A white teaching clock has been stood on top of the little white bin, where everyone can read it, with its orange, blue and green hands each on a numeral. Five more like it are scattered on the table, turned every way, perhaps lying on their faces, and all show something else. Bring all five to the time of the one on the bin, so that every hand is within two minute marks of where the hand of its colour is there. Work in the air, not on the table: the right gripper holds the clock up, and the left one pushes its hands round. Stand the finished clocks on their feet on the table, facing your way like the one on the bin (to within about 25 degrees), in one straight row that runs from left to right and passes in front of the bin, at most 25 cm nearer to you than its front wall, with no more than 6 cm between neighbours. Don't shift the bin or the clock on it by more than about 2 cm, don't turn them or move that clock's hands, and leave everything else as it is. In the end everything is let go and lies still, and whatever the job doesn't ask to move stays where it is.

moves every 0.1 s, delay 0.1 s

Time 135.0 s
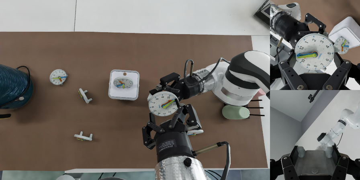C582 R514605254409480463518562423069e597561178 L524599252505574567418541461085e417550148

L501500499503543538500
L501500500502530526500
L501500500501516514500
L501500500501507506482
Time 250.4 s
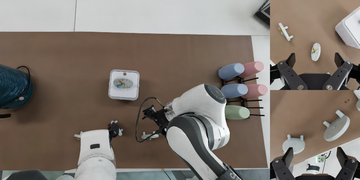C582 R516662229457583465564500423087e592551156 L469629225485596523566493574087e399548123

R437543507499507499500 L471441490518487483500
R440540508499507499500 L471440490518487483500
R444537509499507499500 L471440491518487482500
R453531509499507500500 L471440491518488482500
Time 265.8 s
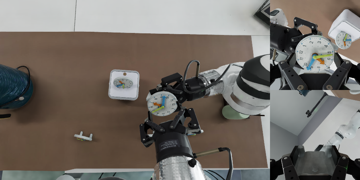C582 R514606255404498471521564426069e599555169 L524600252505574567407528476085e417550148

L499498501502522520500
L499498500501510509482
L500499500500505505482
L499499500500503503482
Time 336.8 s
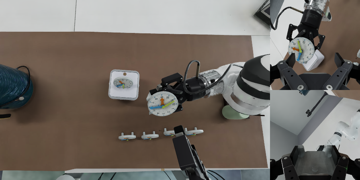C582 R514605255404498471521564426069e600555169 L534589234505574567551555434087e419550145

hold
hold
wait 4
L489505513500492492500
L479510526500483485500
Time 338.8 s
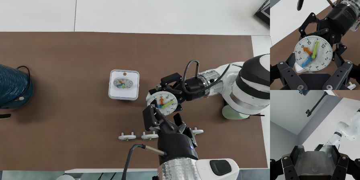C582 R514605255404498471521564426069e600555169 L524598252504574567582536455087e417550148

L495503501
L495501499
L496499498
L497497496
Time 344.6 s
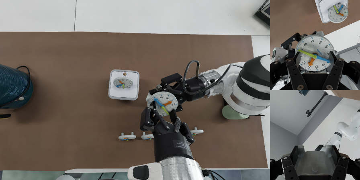C582 R514605255404498471521564426069e600555169 L523599252506575566411473538073e416549146

L502499502501500500508
L501499502
L501499502
L501499502
L501499502
L501499502
L501500502
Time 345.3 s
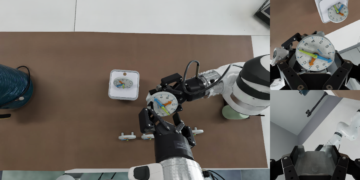C582 R514605255404498471521564426069e600555169 L523599252506575566412473538087e416549146

L501500502
L501500501499483484500
L502501501497466469500
L502501500497453457500
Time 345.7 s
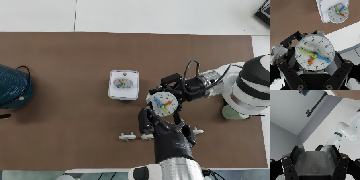C582 R514605255404498471521564426069e600555169 L523599252506574567407480530087e416549146

L502501500496450454500
L501501500497463466500
L501501501497461464500
L501501501496456460500
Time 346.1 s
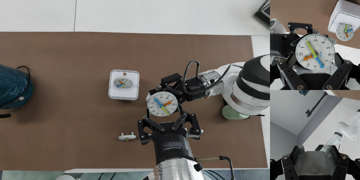C582 R514605255404498471521564426069e600555169 L523599252506574567404522484087e416549146

L501501501496449453500
L501501500496448452500
L501501500497461464500
L501501500497460463500
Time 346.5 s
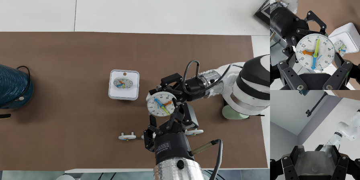C582 R514605255404498471521564426069e600555169 L523598252505573568441557443087e416549146

L501501501496456459500
L501501501496449453500
L501501500496449452500
L502501500497463465500
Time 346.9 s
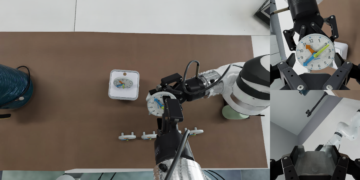C582 R514605255404498471521564426069e600555169 L523598252505573568501568427087e416549146

L502501500497462464500
L502501501496457459500
L502501501496451454500
L502501501497463465500
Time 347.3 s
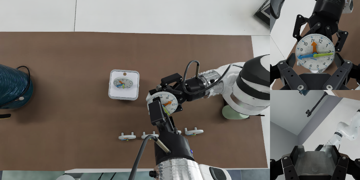C582 R514605255404498471521564426069e600555169 L523599252504574568551557435087e416549146

L502501500497462464500
L502501501497457460500
L502501501497452455500
L502501501497464466500
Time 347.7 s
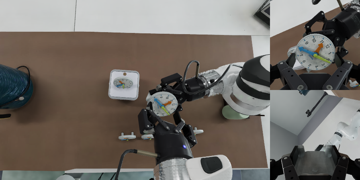C582 R514605255404498471521564426069e600555169 L523599252504574567595519474087e416549146

L502501501498480480500
L502501501499492491500
L497501501499497496486
L491501501499499497486
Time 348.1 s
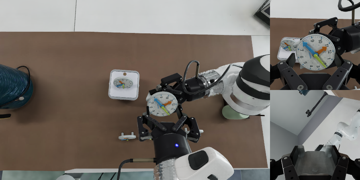C582 R514605255404498471521564426069e600555169 L522599252504574567600497497087e416549146

L492501500499500498486
L493502498
L494502496
L496502495
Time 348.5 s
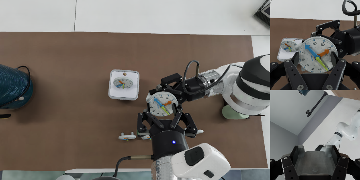C582 R514605255404498471521564426069e600555169 L521599253504574568600496498073e416549146

L496502495
L496501495
L496501496
L496500498
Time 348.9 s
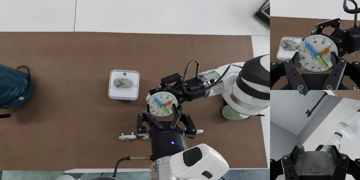C582 R514605255404498471521564426069e600555169 L521599253505574567600495498073e416549145

L498500499
hold
hold
hold
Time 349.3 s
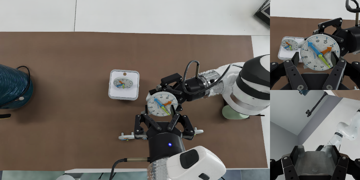C582 R514605255404498471521564426069e600555169 L520599252505574567600496498073e416549143

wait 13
L502499502501515513500
L502498503502529526500
L503497505502540536500
L504496505503544540500
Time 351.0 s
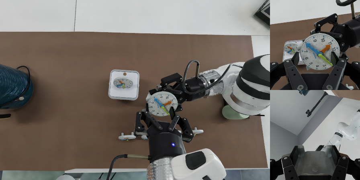C582 R514605255404498471521564426069e600555169 L520599252505574567597512480073e416549143

L506495505503546541500
L508495505503546542500
L509496505503546542500
L509496504503546543500
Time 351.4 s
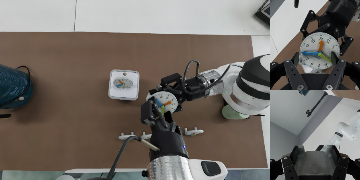C582 R514605255404498471521564426069e600555169 L521598253506574567563550440073e416549144

L509497503503546544500
L509497503504547544500
L510497502504547544500
L510497502505547544500
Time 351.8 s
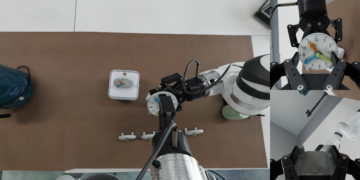C582 R514605255404498471521564426069e600555169 L522598254507575566500566425073e416549147

L510498501505546544500
L509498501505546543500
L508498501505539537500
L506498501504532531500
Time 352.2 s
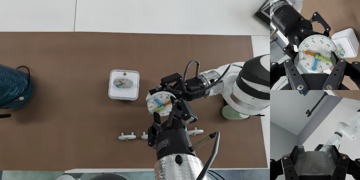C582 R514605255404498471521564426069e600555169 L524598253507575566443557441073e417550148

L505497502504520519500
L504496502503510511500
L503496503503504505500
L503496503502501503500
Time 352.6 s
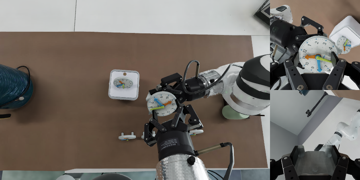C582 R514605255404498471521564426069e600555169 L525599253507575565418541461073e417550149

L502496503502500502512
L502496503502500502512
L502497503502500501512
L502498502
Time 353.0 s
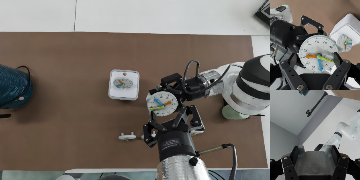C582 R514605255404498471521564426069e600555169 L526598253506574567416540463084e417550149

L501499501
hold
hold
hold
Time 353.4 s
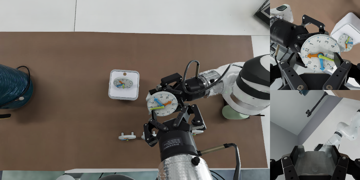C582 R514605255404498471521564426069e600555169 L526598254506574567416540464085e417550150

hold
hold
hold
L500491490
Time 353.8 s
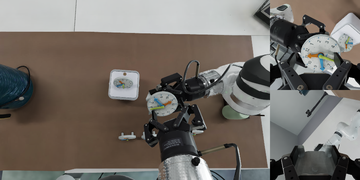C582 R514605255404498471521564426069e600555169 L526598253506574567416541463085e417550150

L500482481
L508476464
L515474450
L517477445
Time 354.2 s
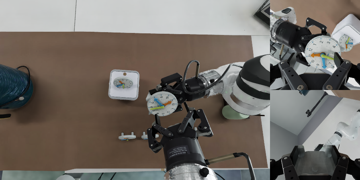C582 R514605255404498471521564426069e600555169 L529594249507574567416541464085e418550149

L517481447
L508487465
L500492483
L495496496
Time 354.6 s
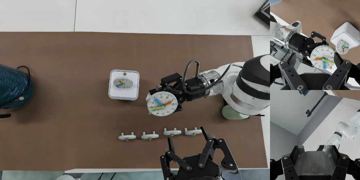C582 R514605255404498471521564426069e600555169 L535589234507574567416541464085e419550147

L493498500
L493498500
L493498500
L494498499
L494498499
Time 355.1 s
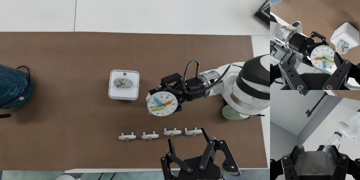C582 R514605255404498471521564426069e600555169 L535589234507574567416541463085e419550147

L495498498
L496499497
L497501497
L497503497
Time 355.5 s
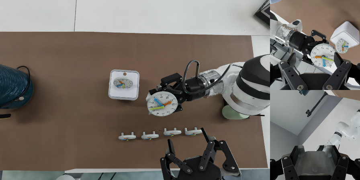C582 R514605255404498471521564426069e600555169 L535588235507574567417541463085e419550146

L498504499
L499503500
hold
hold
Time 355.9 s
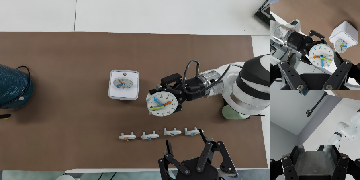C582 R514605255404498471521564426069e600555169 L534589234506574567417540463085e418550145

L502499500
L502499500
hold
hold
